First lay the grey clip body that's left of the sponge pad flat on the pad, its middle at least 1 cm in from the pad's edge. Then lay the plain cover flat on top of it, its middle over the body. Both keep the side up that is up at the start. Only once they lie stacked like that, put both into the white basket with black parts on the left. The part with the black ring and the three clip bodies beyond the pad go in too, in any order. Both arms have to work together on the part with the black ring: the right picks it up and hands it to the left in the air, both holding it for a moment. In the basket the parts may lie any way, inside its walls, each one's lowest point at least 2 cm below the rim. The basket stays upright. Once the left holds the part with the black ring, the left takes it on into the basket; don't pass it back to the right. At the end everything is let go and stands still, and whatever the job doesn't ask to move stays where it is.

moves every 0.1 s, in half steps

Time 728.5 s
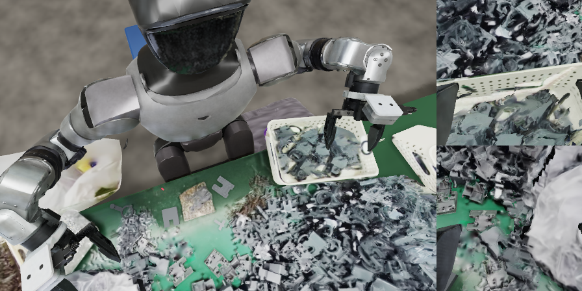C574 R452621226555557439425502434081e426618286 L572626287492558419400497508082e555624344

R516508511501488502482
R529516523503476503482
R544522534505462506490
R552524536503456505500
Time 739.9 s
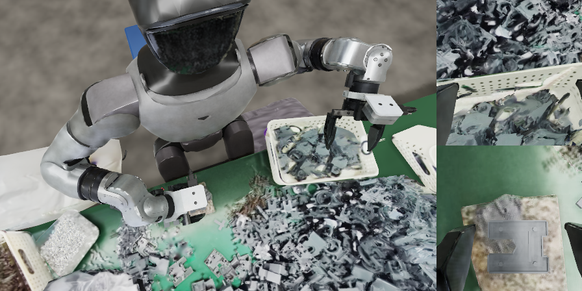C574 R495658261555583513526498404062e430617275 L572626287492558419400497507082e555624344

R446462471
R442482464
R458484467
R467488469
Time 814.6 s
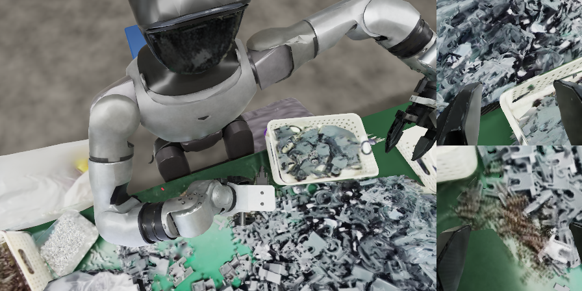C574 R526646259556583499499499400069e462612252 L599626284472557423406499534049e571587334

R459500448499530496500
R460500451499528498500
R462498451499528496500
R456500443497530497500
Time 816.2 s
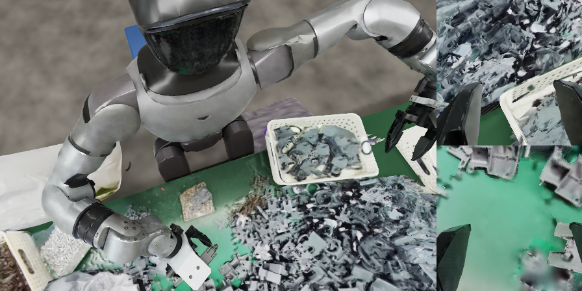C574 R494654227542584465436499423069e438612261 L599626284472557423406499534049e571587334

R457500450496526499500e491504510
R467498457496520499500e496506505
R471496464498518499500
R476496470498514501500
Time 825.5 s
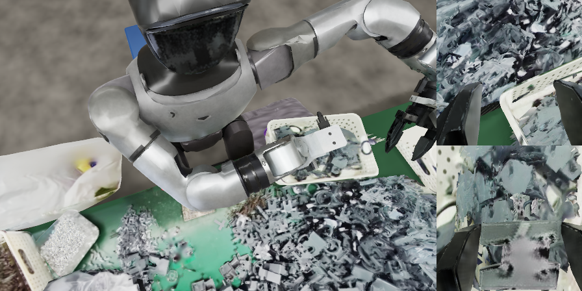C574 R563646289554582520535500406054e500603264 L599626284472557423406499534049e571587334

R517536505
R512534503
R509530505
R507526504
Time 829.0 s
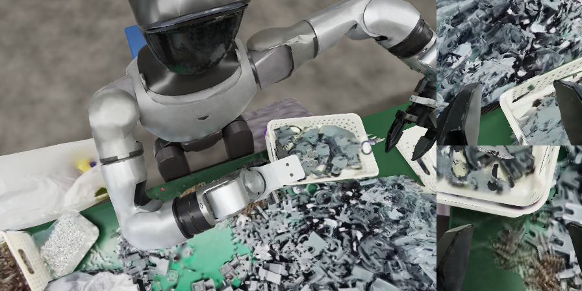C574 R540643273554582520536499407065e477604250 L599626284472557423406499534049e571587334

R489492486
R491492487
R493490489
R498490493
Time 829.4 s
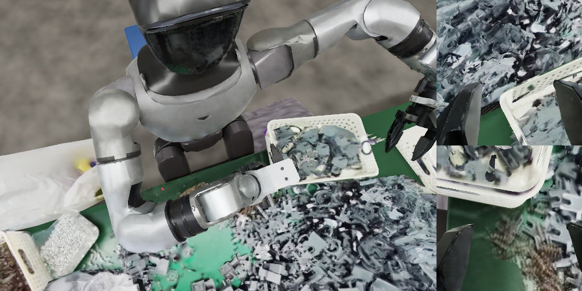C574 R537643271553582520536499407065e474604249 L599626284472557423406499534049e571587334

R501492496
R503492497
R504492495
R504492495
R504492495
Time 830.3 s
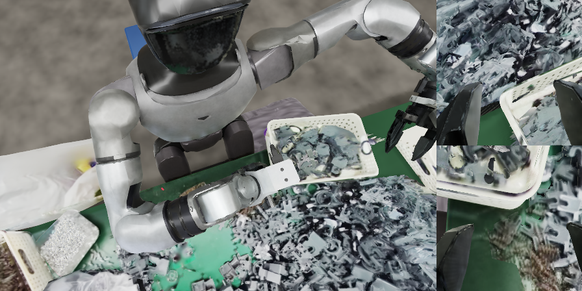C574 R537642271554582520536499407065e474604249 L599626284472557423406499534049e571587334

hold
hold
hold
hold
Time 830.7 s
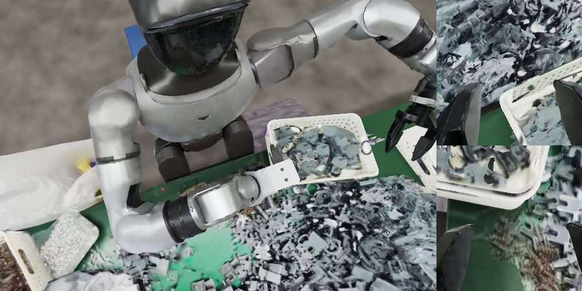C574 R538642271554582520536499407065e474604249 L599626284472557423406499534049e571587334

hold
hold
hold
hold
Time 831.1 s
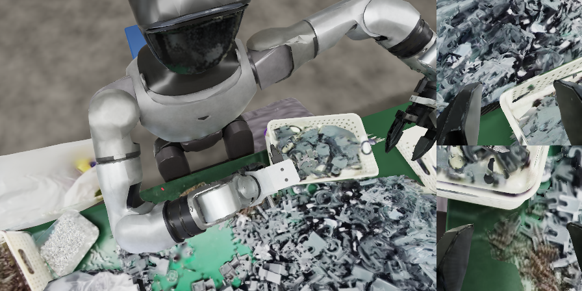C574 R538642271555582520536499407065e474604249 L599626284472557423406499534049e571587334

hold
hold
hold
hold
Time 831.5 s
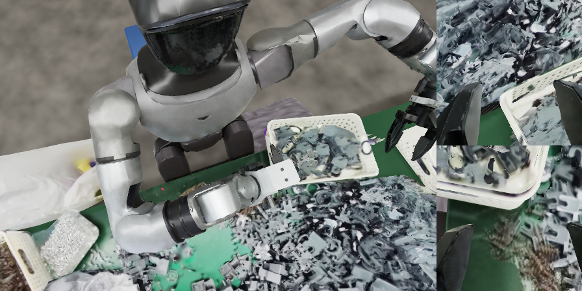C574 R538642271555582520536499407065e474604249 L599626284472557423406499534049e571587334

done
